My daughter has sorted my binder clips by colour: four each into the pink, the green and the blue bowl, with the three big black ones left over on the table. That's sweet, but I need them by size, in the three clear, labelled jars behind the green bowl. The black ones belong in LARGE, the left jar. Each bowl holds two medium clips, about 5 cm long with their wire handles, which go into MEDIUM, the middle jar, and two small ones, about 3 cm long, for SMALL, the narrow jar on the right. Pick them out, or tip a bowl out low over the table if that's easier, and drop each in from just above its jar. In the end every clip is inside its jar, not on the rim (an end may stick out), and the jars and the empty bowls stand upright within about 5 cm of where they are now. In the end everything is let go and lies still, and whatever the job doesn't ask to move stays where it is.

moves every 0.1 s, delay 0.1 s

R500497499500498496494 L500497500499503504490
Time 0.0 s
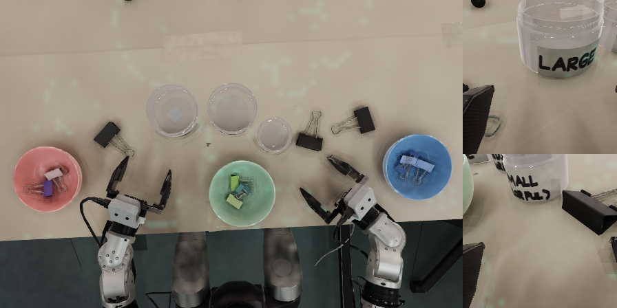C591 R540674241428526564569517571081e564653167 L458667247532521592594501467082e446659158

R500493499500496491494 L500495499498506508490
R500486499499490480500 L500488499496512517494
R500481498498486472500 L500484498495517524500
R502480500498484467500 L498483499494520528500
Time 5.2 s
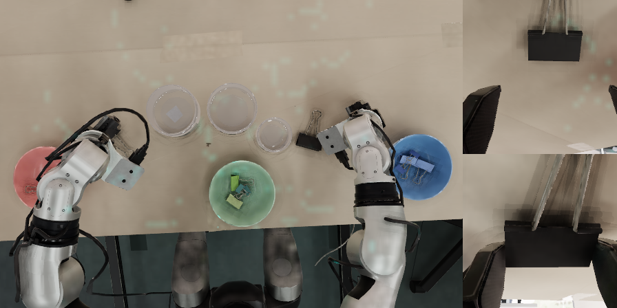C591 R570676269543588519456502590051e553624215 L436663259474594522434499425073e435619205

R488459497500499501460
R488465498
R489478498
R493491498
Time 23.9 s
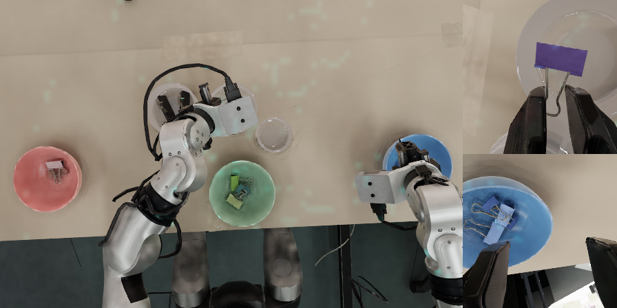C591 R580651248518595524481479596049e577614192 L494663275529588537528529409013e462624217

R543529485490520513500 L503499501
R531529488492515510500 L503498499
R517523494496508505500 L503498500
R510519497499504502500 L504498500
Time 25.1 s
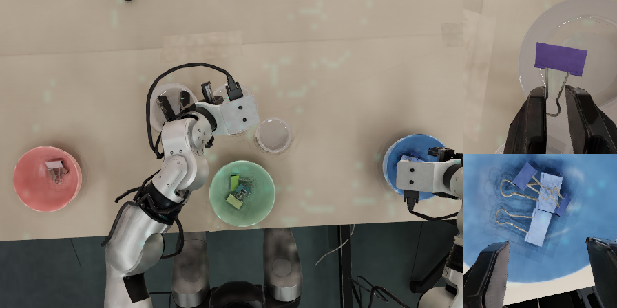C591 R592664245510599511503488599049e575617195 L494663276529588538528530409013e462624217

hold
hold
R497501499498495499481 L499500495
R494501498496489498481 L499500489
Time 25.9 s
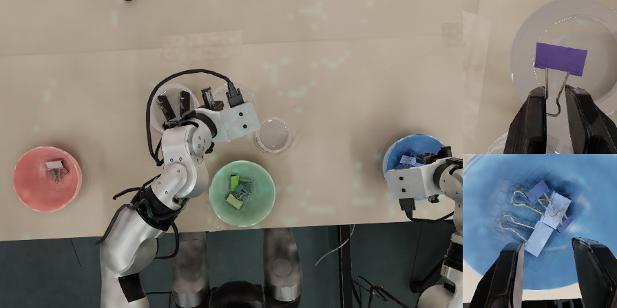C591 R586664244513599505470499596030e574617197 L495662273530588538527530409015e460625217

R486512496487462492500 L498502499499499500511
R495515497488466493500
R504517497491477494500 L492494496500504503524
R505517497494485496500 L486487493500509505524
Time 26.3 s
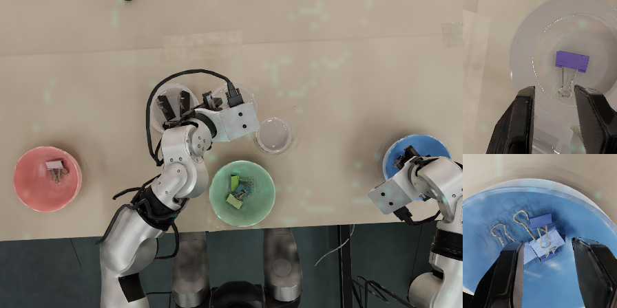C591 R583669243520598498435515574030e571618201 L494662273529588537527530408036e457624216

R506518497497493498500 L467477485500521512514
R504519499499496499500 L454470477500531516500
R503517499 L441478470500536519500
R503513499 L440490466499539519500
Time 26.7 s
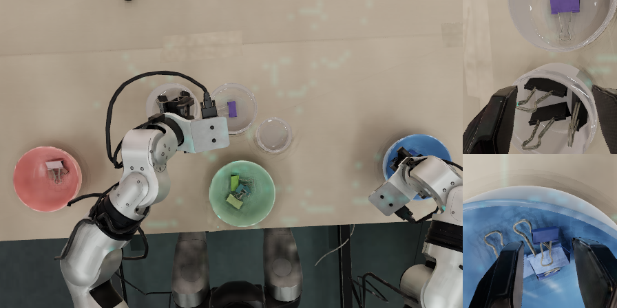C591 R585675243522598498431517571030e570620203 L476653266523593529495531405050e444618212

R501507499 L438498465499539519500
R500504499 L435501465498539519500
R499502500499499500469 L434501466498538519500
R500501500499499500469 L433501467498538518500
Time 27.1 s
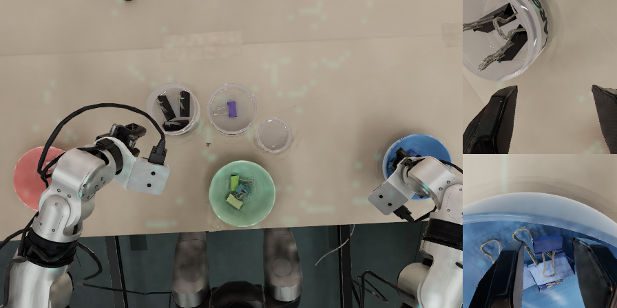C591 R585676242522598498431517571018e569621203 L451652253510598519447521418050e431614201

R500501500499499499482 L431501467498537518500
R499501500499499499482 L428501467498536518500
R497491501499499499482 L430509467498535518500e495493490
R496482501 L431516467498534518500e495490490
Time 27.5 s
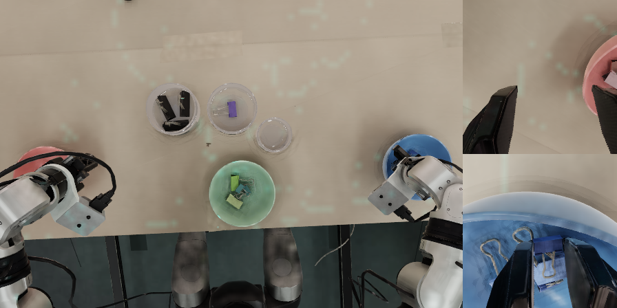C591 R585676242523597497431519570018e569620204 L427652242496598518414506449050e426611195

R496465505 L445523470496527515500
R498454507 L453528470493519514500
R499462506 L469524483496510509500
R502475501 L483518495499504505500
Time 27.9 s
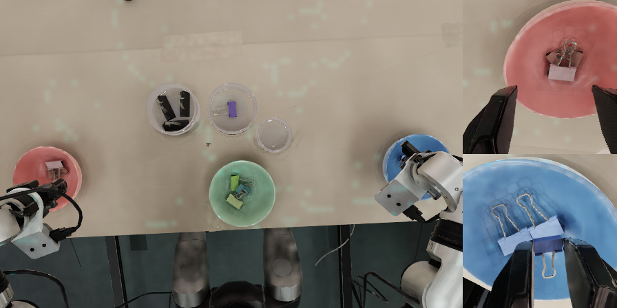C591 R584662245524597498431518570018e568616205 L412661233486598516404491475050e425610192

R501489500 L494509503
R500496500 L496506500
L497503498
L497503497
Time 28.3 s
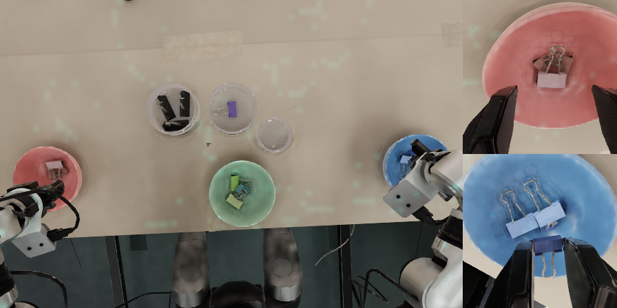C591 R585659245523597497431518570018e567614206 L411662234486597518403491476050e424611191

L497503497
L497503497
L498502498
L498501498
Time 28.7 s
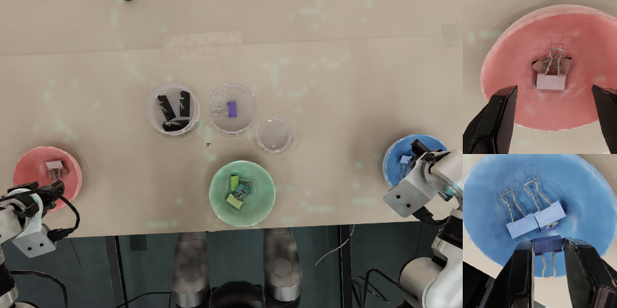C591 R585659245523597497431518570018e567614206 L411663234486597518403491476050e424611191

hold
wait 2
R491499502501499501490 L496502507503503499494
R482499505502498501490 L492503515506506498494
R459497512505495504490 L489514520510510498500
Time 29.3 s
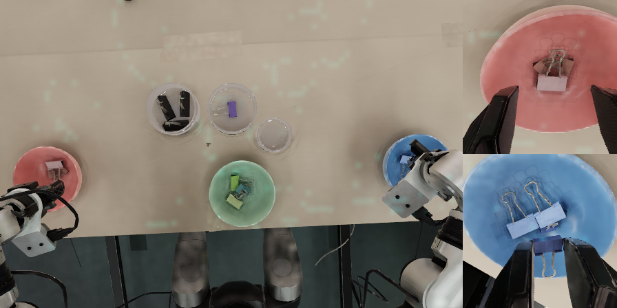C591 R583660245523597497430519569018e567614206 L410664236489597520403493478045e424612191

R442496517507494505490 L490523522513513497500
R430496520508493506490 L494524517510510497500
R426496520509493506490e492496509 L496518514507506499500
R425497520509492506490e486495515 L500515511503503500500
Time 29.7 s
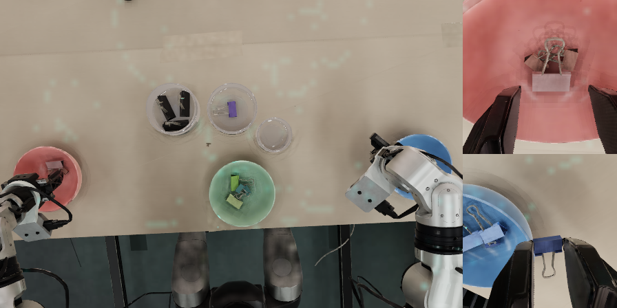C591 R561659251518598507423509563018e567616206 L408672241495595532401499488045e424615192

R427500518507492505490 L498516508e505502509
R428505517506493505490 L498512506e505499509
R432502519508494505490 L497510502
R443505518508495504490 L498508499
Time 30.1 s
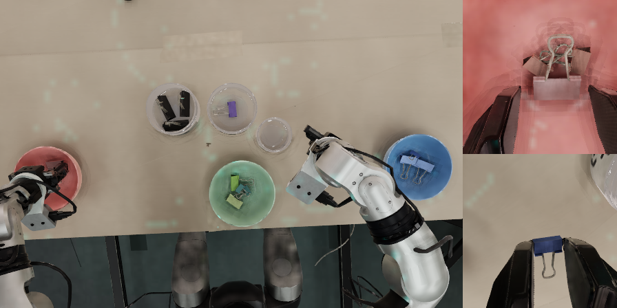C591 R534660256510598516416500555018e559616212 L407677244495594533401498490045e426616194

R451509516508496504490e473500515 L500502501
R469508513506498502490e481498509 L500500500500500499460
R481506509504499501490 L501500500500500499460
R491503505 L500499501501500500470
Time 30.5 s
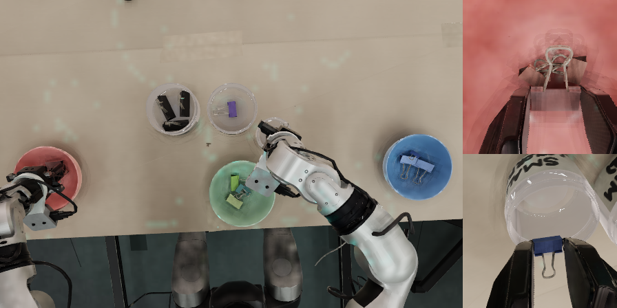C591 R520664260506597523413494549018e551617217 L407677244496594533401499490031e426616195

R496499504 L500499501501500500470
R498497503 L501490497500500500470
R498496502 L501480492
R498496502 L503466483
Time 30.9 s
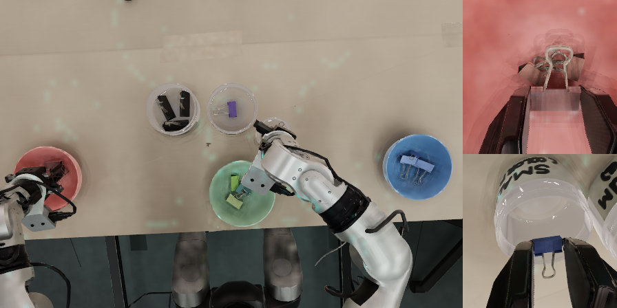C591 R519664260506597523413494549018e550617217 L406674242494594533401498489031e425614192

R498496502 L506458477
R498497502 L507466480e494477476
R498497502 L509478486
R499498501e500493500 L505495490
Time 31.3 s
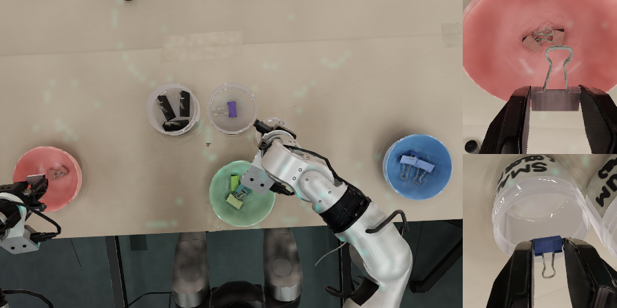C591 R519664261506597524414493550018e550617217 L407660237495593536401498489031e423607185

Re500493500 L502502492497500499490
R501502498 L502501498
R500503498
hold
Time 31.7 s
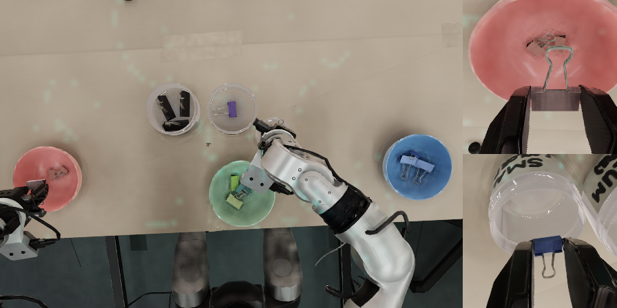C591 R519663261506597525413492549018e550616217 L407660235495594534401498489031e423606184

hold
hold
hold
hold
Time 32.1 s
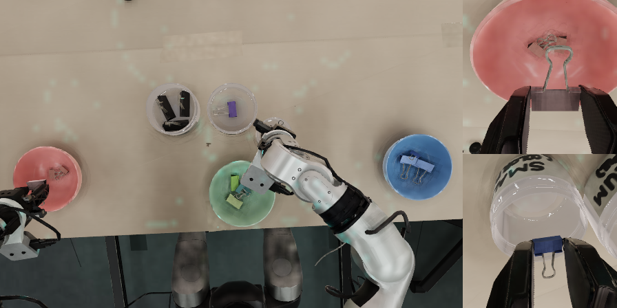C591 R519664261506597524413493550018e550616217 L407660235495594533401499489031e423606184

hold
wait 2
R502500496 L508495504500499500490
R502500492 L516489507501498499490
R501501493 L538483514502495497490
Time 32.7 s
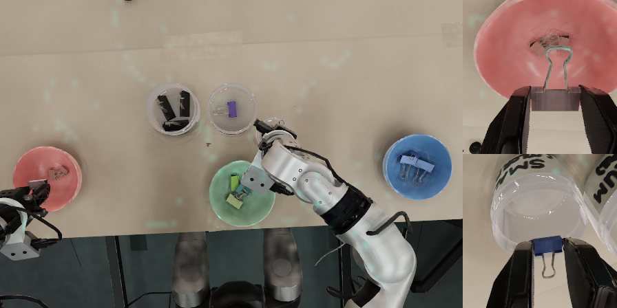C591 R519663260506597525414492550018e550615217 L409659236495594533401499488031e423606184

R499501495 L557480520503493496490
R500501498499500501515 L575485523504493493490
R500501499499500501515 L580491522504492492490
R500501499499500500511 L581496522504491492490
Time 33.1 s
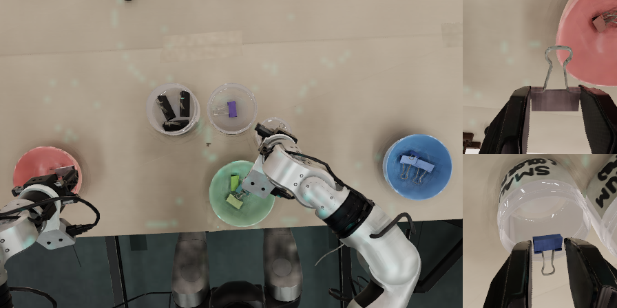C591 R519663259505597525413492549030e552615217 L431654244495593538402503479031e425606189

L580498521503490493490
R507497497499499499518e505492497 L577497521504489493490
R514493495499498499518e511488494 L575496522504488494490
R533489488498495498509 L572496525505487494490
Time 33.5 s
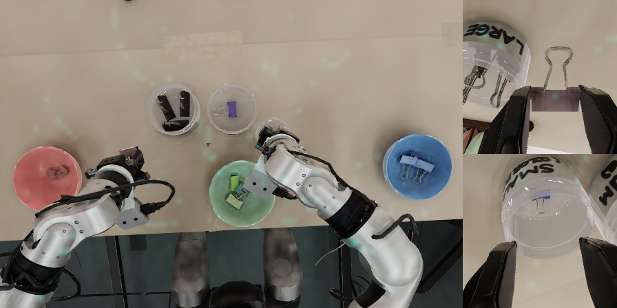C591 R522661259506597525414493550048e555613215 L460655253497592540405510471031e432608200

R546487483497491497500 L570495528505487494490e544514540
R557490479497489496500 L562497538505486494490e553514536
R559496477496487496500 L557496549507486494490
R560501476495486496500 L540505549507486496490
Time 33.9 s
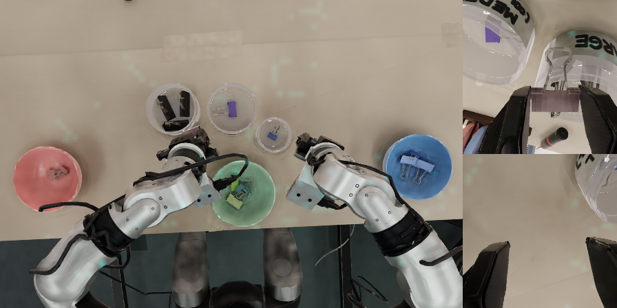C591 R540658254508597523410497544049e564609208 L484657261500591542409517463031e446613213

R562502477495486495500 L530513544506488497490
R566503477495488495500 L515513532505491499490
R568503477495489495500 L508508523504493500490
R566503477496490495500 L500499515504496500490
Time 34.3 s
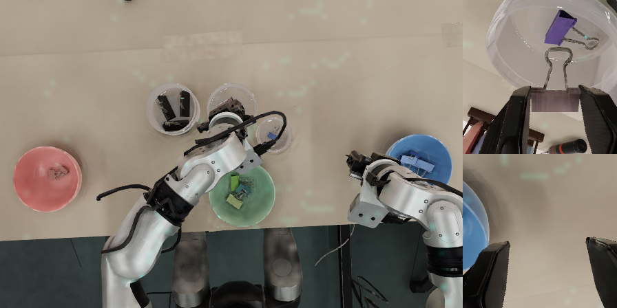C591 R565657247509598520404503528049e572607199 L497664274499589545415523452031e466617218

R564504476496491495500 L498495509503498501490
R552507479496493495500 L497492506503500501490
R542509483496496495500 L499492504503500502490
R526511490497498496500 L501492503503501501490
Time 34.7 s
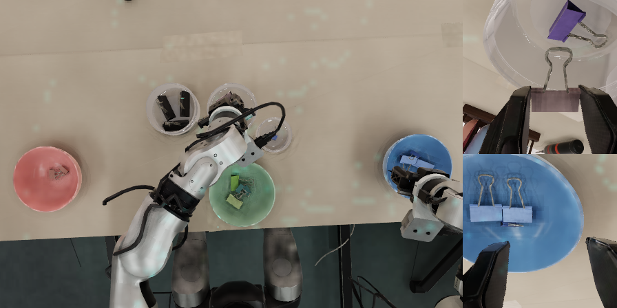C591 R581659242510598519402507519049e574607196 L496664276498589546416523451031e468618218

R516513495498500497500 L500492503503501501490
R508510498 L500495502
R505507498 L501497501
R504504497 L501498501
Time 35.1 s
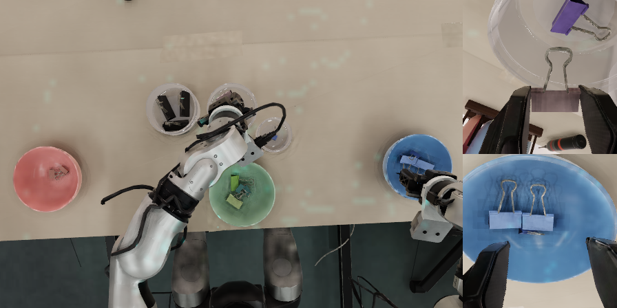C591 R586662241512598519402508517049e574608196 L496663276498588548415524452031e468617218

R504504496
R503503496
R503503496
R503502497
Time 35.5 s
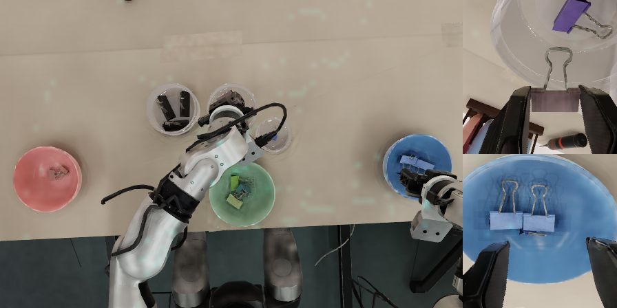C591 R586662241512598518402509517049e574608196 L496662276498588548415524452031e468617218

R502502498
R502501498
hold
hold
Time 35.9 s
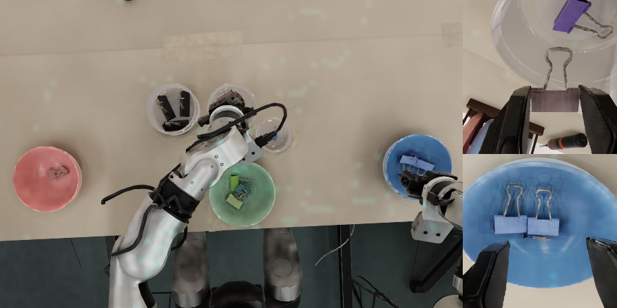C591 R587663240513598517402510518049e574608196 L496662276498588548415524452031e468617218

hold
R501510501500500500478 L500500500500500500515
R502520503500500500478 L500500500500500500515
R503525505500500500488 L500500500500500500512
